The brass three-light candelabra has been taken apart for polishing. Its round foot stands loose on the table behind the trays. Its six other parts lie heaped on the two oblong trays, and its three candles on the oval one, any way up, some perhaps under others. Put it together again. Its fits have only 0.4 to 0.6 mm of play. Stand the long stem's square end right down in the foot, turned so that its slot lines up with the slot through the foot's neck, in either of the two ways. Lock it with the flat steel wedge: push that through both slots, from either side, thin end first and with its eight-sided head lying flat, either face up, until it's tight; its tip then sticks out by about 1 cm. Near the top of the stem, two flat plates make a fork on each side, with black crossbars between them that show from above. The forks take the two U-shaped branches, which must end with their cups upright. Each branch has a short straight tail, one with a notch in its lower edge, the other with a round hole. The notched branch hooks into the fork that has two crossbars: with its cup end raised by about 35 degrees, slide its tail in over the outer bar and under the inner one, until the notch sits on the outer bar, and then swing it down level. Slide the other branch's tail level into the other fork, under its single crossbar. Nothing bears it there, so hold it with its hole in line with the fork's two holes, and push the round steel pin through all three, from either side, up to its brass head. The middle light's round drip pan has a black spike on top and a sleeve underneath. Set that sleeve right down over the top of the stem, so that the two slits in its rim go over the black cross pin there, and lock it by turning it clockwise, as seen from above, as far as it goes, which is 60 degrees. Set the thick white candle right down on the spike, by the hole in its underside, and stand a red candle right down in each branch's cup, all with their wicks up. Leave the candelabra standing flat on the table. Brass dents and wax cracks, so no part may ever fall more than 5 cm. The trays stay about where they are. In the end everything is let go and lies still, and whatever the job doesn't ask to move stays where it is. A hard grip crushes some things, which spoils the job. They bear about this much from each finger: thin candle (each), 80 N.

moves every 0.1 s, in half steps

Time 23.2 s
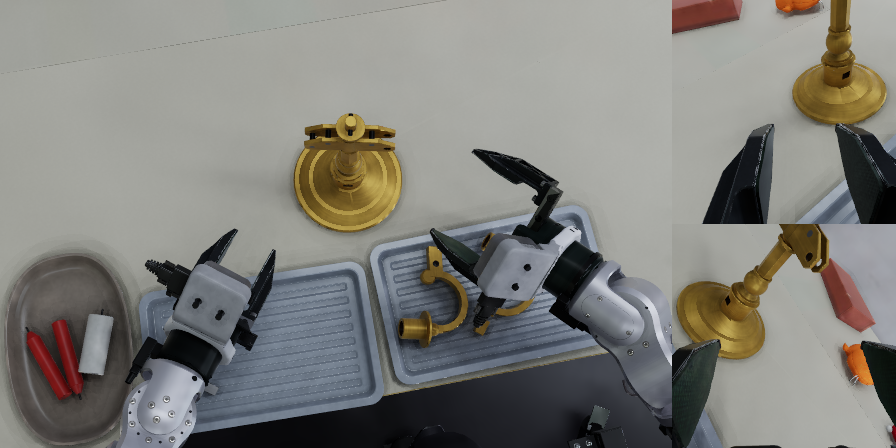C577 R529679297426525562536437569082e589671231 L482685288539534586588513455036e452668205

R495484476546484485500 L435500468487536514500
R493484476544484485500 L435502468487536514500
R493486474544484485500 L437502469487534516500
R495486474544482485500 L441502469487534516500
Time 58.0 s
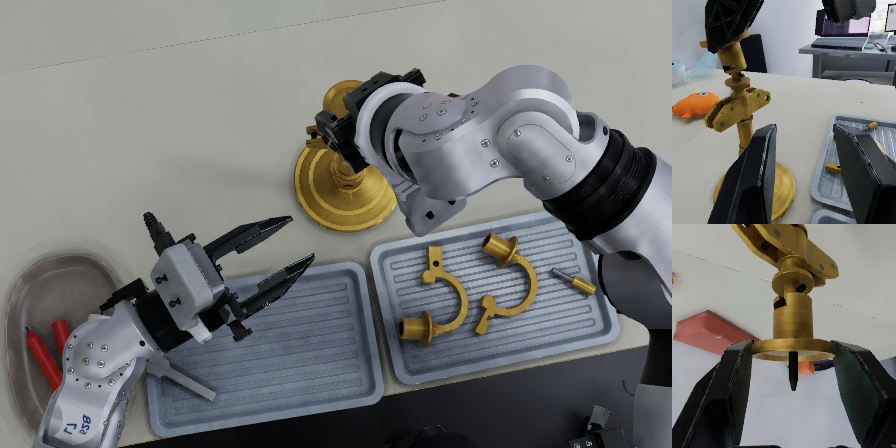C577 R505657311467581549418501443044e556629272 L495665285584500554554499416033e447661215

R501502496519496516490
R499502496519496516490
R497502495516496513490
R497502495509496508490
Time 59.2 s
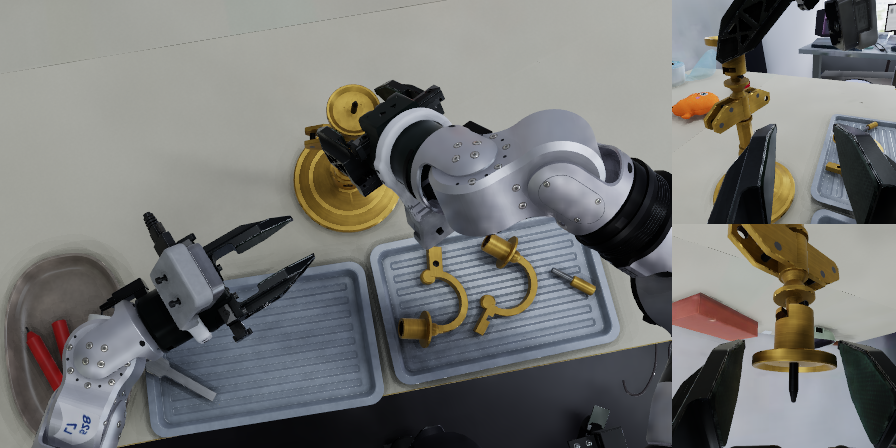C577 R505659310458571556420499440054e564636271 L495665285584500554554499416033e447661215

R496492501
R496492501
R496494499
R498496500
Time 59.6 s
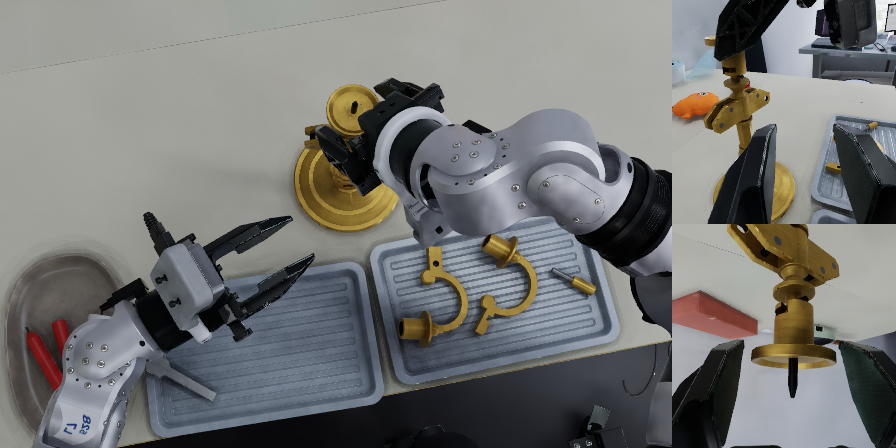C577 R505658310457571556420499440055e564636271 L495665285584500554554499416033e447661215

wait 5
R506490493
R511482486
R518470473498502502500
R521462466495502505500
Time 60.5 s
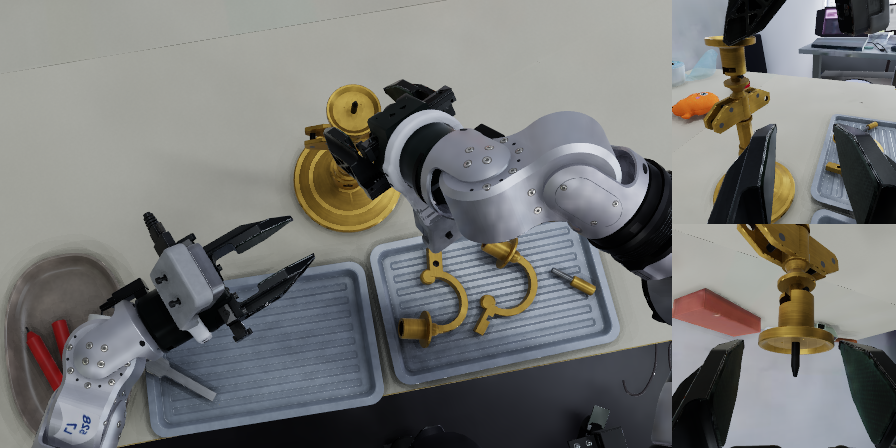C577 R507655309458571557419500441055e565635271 L495665285584500554554499416033e447661215

R521466468488506510500
R520474471481510514500
R514490482472514519500
R512498490465518521500
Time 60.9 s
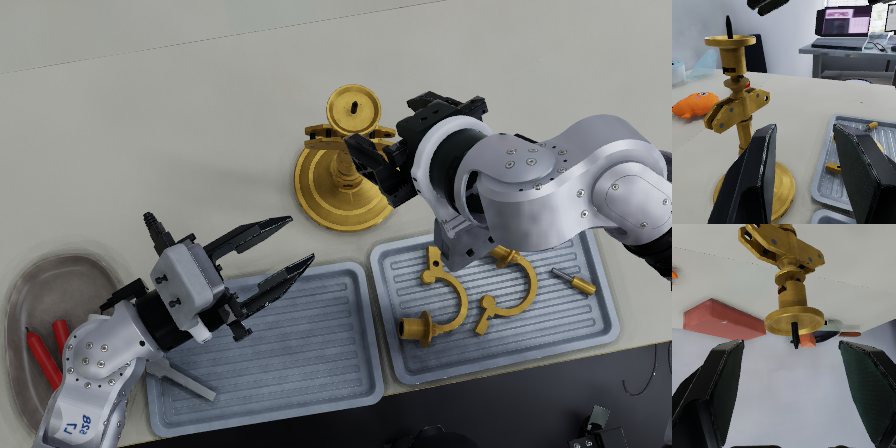C577 R511650304456574552416487448055e569633270 L495665285584500554554499416033e447661215

R509508496463520523500 L503490505502492498525
R514510501461524523500 L506482509505484497525
R512510500461524523500 L511472517507470497515
R512508500461522523500 L512464521507462495500
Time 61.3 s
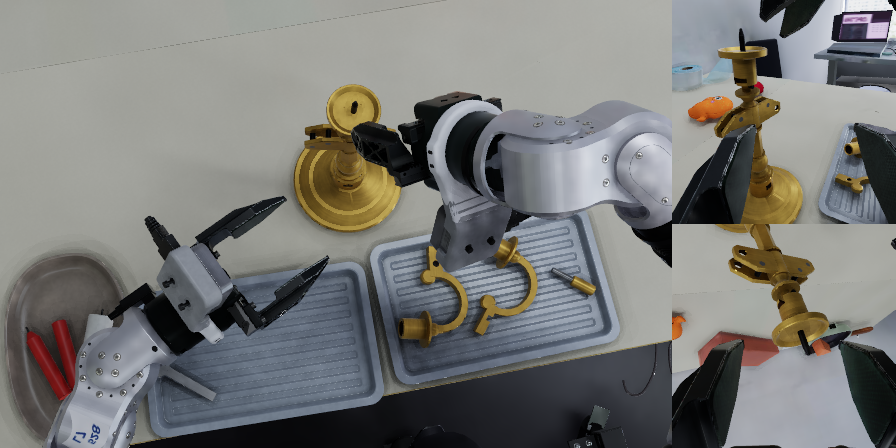C577 R513652304453578541413467464055e571634269 L496662287578498563563500422057e447662214

R512508500463522523500 L516464522509458496500
R514506501463522523500 L516466522509456496500
R513506499463522523500 L518472522509456496500
R513506499462522525500 L518480520507456497500
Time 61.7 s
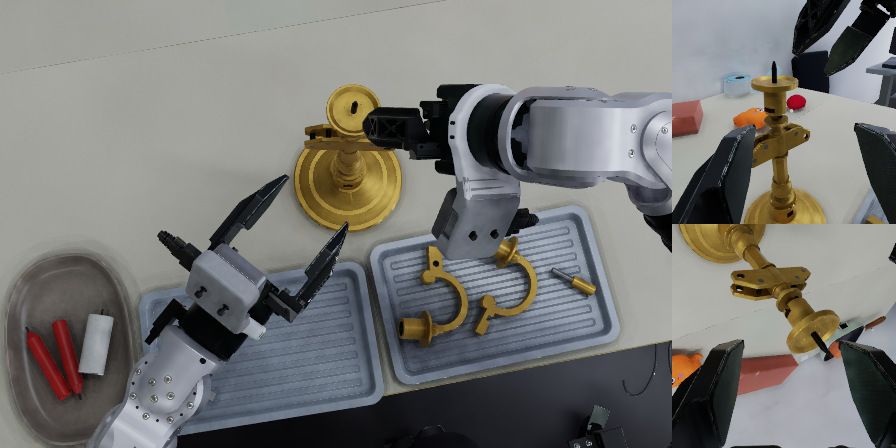C577 R515653305449580532414452482055e572635269 L498657291561493579580501439057e449664214

R513506499462522525500 L518484522509456498500
R512506500462524525500 L518488522509454498500
R510504500463522523500e516500493 L518496520509454498500
R510504500461522523500e516500493 L519500518506456499500
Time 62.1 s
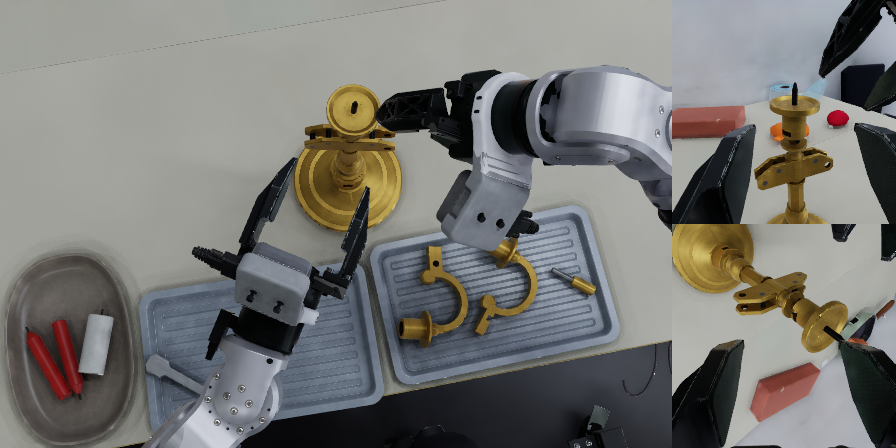C577 R517654305442578523421439505055e575637268 L501654295536487592593500464057e455671219

R513506499461522523500 L517504518506456499500
R509506498460522524500 L517506518508456500500
R510508500462522525500 L516514520508454502500
R508504500462522525500 L516518520508456502500
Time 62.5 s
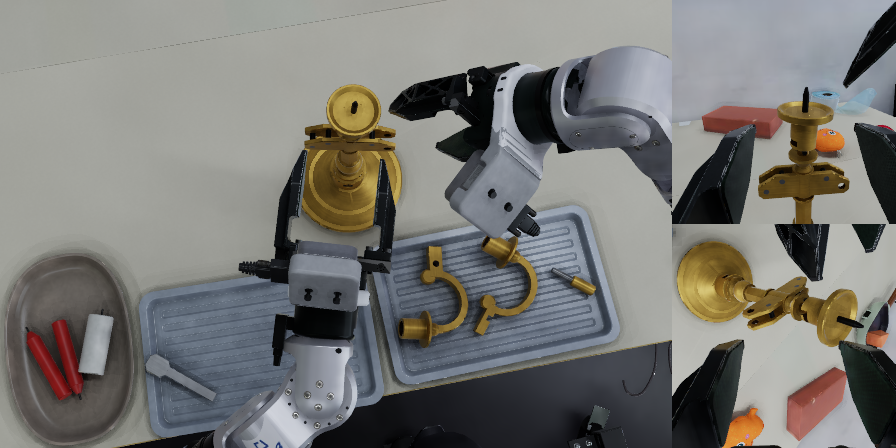C577 R519656305434574513432434532055e577638267 L503655299506482598600499494057e468677226

R510502500464522525500 L515518515506464501500
R512500500464522525500 L514516511506470501500
R510500500464522525500 L511506504505484503500
R510498502464522525500 L512500500504494503500
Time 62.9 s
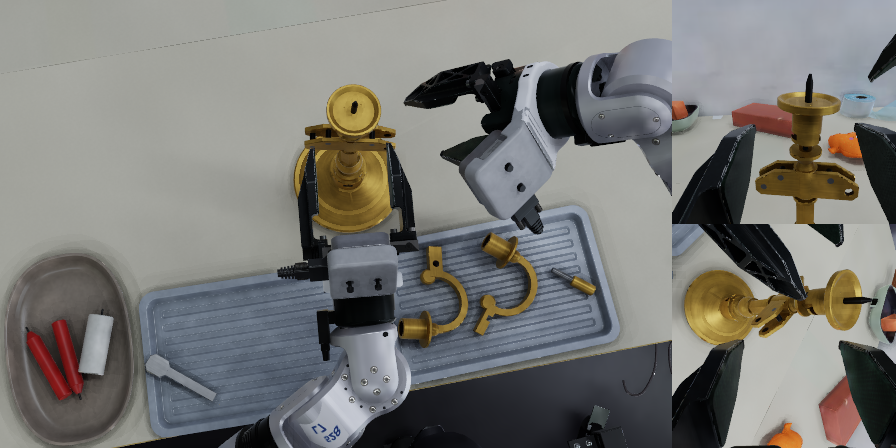C577 R521657305427568507446436554055e579641265 L504657302490480597599499510057e476679228

R510500502462522525500 L509496496
R512500502462524525500 L511496496
R512500502462524525500 L513496497
R512498502464524525500 L513496497
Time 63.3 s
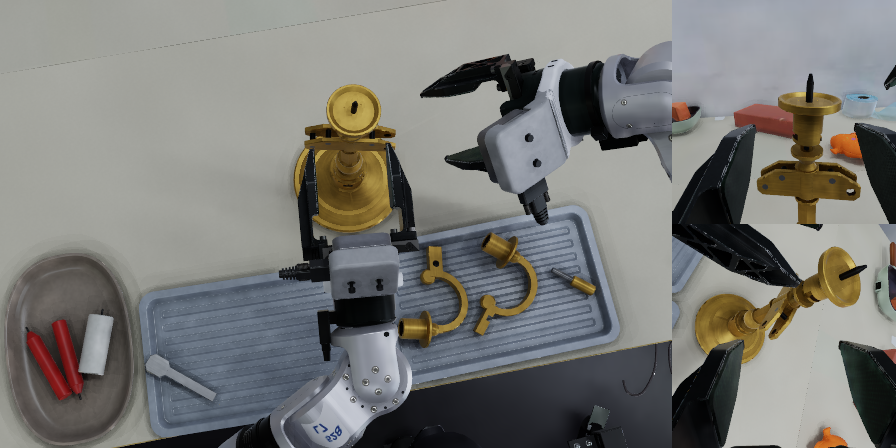C577 R523659306419559504463444575055e581643264 L505657301489480597599500511057e476679228

R508498500464522525500 L509496496
R510498500466522526500 L505498497
R510498500464522525500
R510498500464520525500
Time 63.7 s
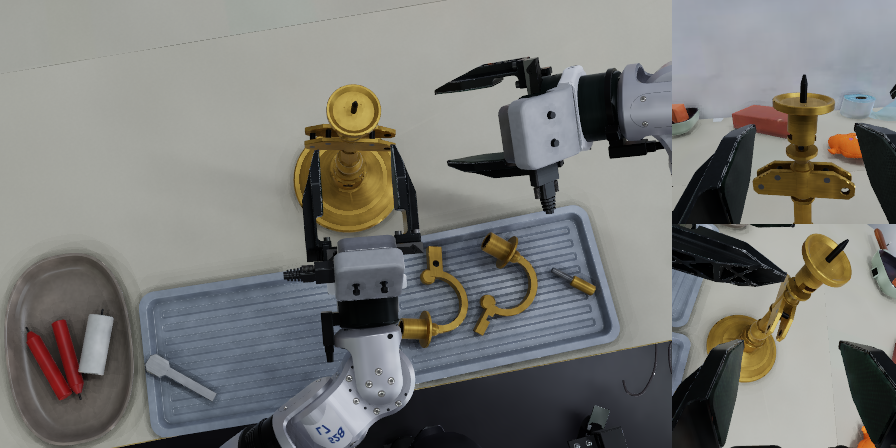C577 R525660306413549504481458589055e583645262 L505657301490479597599500510057e476679229

R510496502464520525500
R512496502466522526500
R514498503465524523500
R512498500465522523500
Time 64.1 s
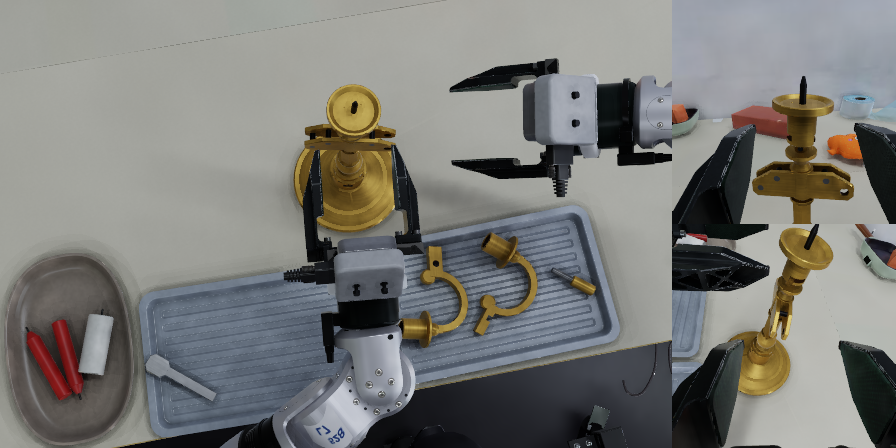C577 R527661306408539507498477597055e585647260 L505657301490479597600500510057e476679229

R510498500467522524500
R510498502467522524500
R508496502471518521500
R508494502476514518500
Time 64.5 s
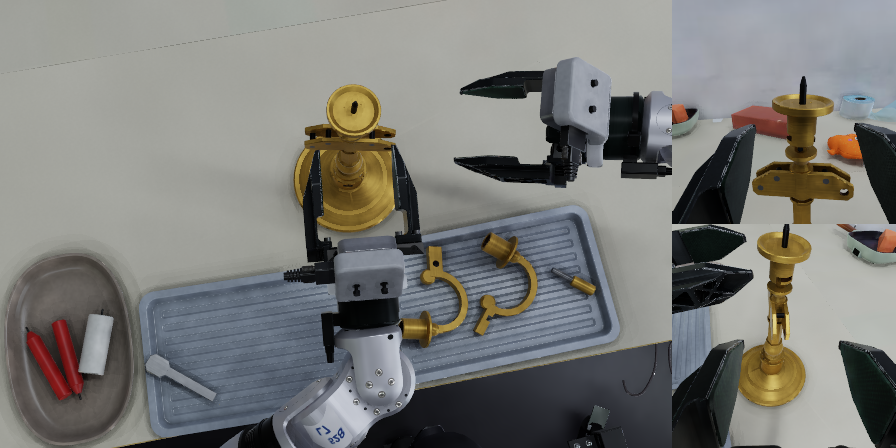C577 R528661307405530512511494599055e587649258 L505657301490479597600500510057e476679229

R506496499487508512500
R504496499494504507500
R502494498
R502496498
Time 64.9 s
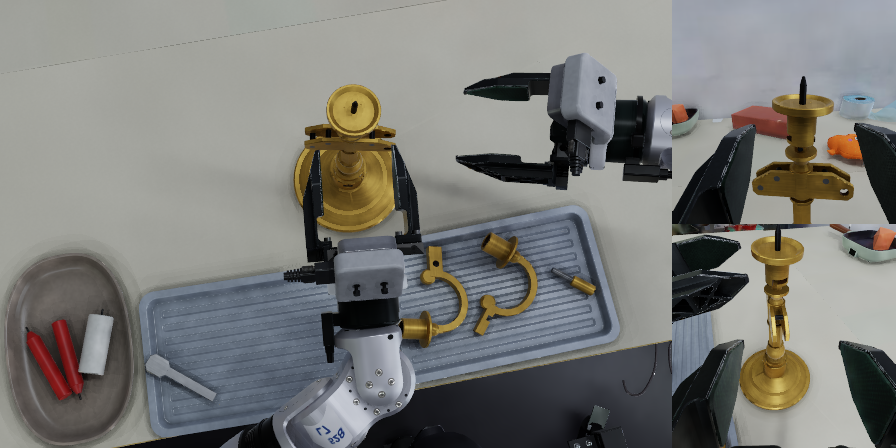C577 R528661307405527513514501599055e587649257 L505657301490479597600500510057e476679229

R502496498
R502496498
hold
hold
